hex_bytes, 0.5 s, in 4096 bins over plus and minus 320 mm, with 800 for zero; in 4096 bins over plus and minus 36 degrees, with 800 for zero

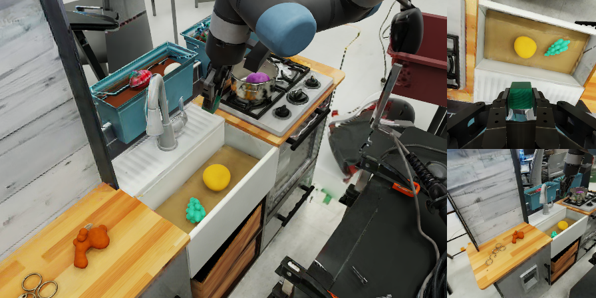R -22 502 663, -21 97 7, -41 -3 -91, 27. Camera 660, 0 70 71, 100 0 0

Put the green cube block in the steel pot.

8553948167F77556A3FEF
